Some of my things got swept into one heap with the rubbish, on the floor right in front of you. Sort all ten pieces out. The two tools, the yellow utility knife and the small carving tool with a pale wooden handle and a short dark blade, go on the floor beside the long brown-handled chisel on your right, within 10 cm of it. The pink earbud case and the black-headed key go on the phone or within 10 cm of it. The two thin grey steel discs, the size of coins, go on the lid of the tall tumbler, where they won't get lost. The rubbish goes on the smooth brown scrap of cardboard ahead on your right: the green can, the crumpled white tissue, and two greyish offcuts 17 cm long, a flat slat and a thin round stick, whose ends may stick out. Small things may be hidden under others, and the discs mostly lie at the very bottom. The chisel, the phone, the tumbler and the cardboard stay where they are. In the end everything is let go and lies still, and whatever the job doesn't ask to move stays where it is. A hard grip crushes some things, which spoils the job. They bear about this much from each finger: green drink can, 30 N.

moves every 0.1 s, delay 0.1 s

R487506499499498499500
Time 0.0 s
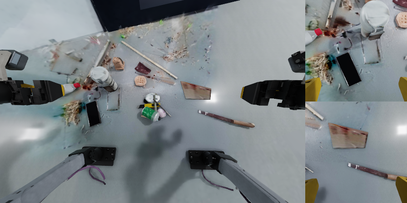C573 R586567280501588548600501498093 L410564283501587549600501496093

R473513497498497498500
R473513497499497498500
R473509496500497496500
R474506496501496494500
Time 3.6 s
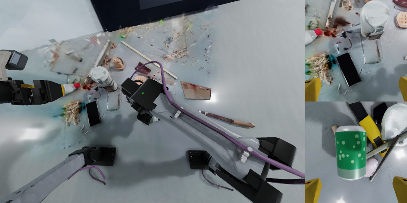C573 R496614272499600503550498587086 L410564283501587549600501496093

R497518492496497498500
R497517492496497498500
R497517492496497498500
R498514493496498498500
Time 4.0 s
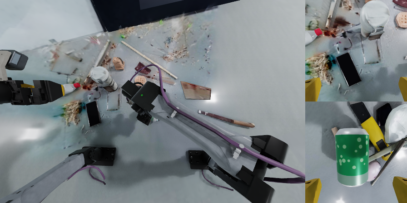C573 R495617272499600503549498587086 L410564283501587549600501496093

R499512492496498498500
R500510492496498498500
R501509492496498497500
R501508492496498497500
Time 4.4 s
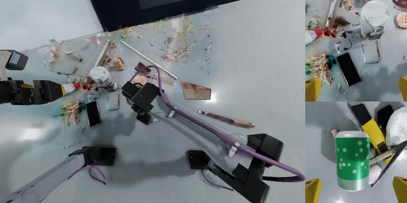C573 R495619272499600503549498587086 L410564283501587549600501496093

R501508492496498497500
R502508492496498497500
R502508492496498497500
R502506492496498498500
R502505493496499498500
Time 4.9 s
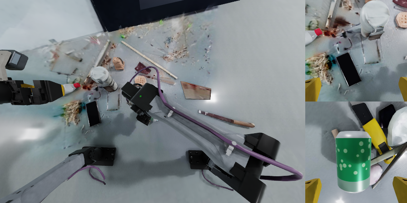C573 R495619272499600503548498588086 L410564283501587549600501496093

R502505493496499498500
R503505493496499498500
R503505493497499498500
R503505494497499498500
R503505494497499498500
R502504494497499498500
R502504494497499498500
R502504494497499498500
R502504494497499498500
R502504494497499498500
R502504495497499498500
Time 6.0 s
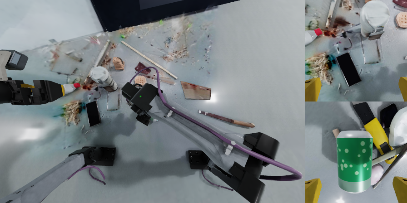C573 R494620271499600502548499588086 L410564283501587549600501496093

R503502495498499498500
R503501496
R503500497
R504500497
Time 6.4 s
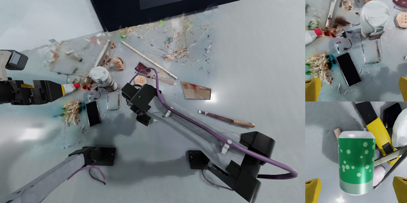C573 R494621271500600501548499588086 L410564283501587549600501496093

R504500497
R504500497
R503510497
R503519497498501498500
R502522498
R497521502
R495518503502501502500
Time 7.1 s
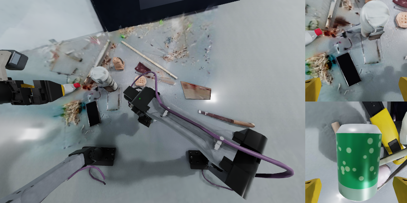C573 R496626269503600498547500588086 L410564283501587549600501496093

R495515504502501503500
R495512504502502503500
R494510505502502503500
R494510504502502502500
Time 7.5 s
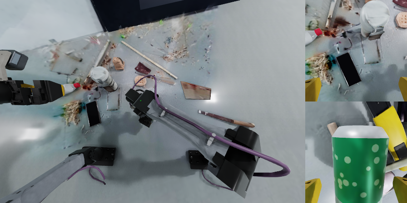C573 R496630269503600498547500588086 L410564283501587549600501496093

R496511503
R497512503
R497508503
R497505503
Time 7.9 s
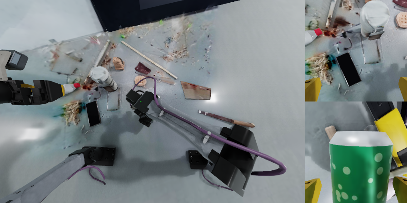C573 R496633269503600498547500588086 L410564283501587549600501496093

R497503503
R498502502
R498502502
R498502502
